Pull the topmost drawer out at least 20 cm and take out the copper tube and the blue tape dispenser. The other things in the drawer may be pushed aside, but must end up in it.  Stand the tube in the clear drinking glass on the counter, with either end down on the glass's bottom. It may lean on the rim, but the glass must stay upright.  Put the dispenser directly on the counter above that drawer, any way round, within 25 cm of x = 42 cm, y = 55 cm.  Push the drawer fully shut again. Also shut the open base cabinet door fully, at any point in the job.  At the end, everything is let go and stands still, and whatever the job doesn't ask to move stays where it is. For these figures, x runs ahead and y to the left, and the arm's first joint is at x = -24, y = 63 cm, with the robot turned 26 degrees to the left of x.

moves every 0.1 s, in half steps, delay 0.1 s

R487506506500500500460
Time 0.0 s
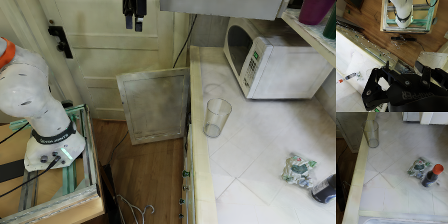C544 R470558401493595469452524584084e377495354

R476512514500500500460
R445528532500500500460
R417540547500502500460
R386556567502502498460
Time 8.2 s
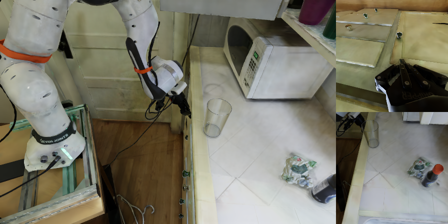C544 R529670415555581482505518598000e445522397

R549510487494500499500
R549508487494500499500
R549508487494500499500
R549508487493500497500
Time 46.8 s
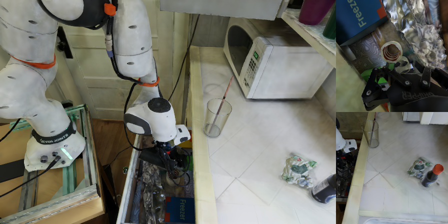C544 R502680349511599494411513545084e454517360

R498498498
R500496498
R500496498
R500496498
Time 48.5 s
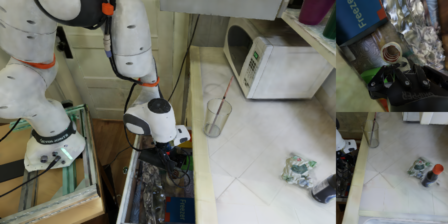C544 R501680348511599495411512544047e453516359

R500500500500500500460
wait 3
R498484500
R496468501
R494430503
R490396502
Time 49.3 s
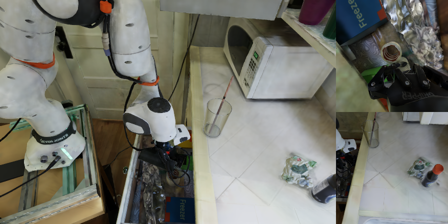C544 R501678348510599495411512544047e449513360

R492360489
R495336481500500502490
R498322466
R498318454507502505490e307418410
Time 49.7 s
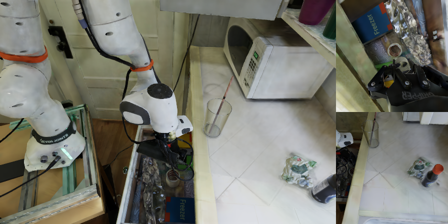C544 R502658343509599493410511542047e433503361

R502316441507506505490e312440387
R511314427507506503490
R543326423506506501490
R572344424504506499490
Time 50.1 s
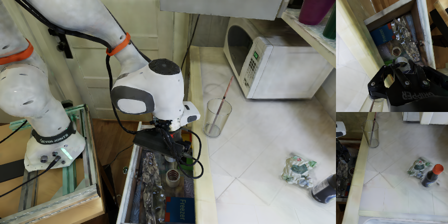C544 R502633334505600498410505543047e412495351

R614386431
R647422436
R677468446494500503490
R701500454491498506490
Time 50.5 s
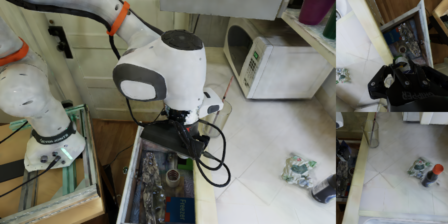C544 R516615326507600503411505545047e411495349

R702524458487498506490
R694538462483498507490
R659554468485496507490
R625566472487498504490
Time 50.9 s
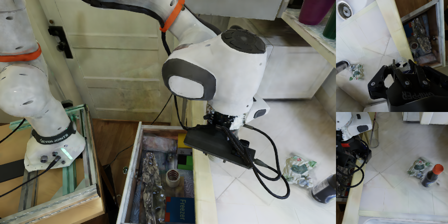C544 R539617322506600502411504545047e432501359

R583574475490498504490
R555578480492498501490
R538564487
R535552490e541534503
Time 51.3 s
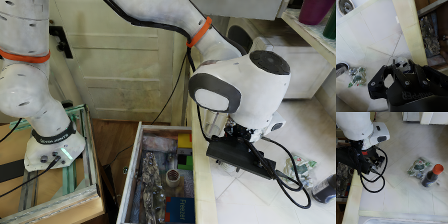C544 R545627320502600500410502544047e444509363

R537532491495500495490e531524501
R537518491495500493490
R537510489495500493490
R535510492493500493490
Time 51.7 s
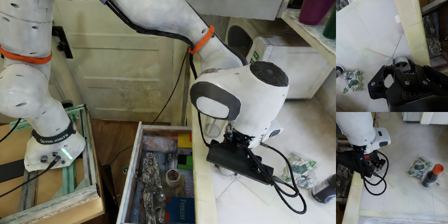C544 R545630320502600500410501544047e446510363

R533512494493500495490
R533512494493500495490
R528512495495500495490
R519512495
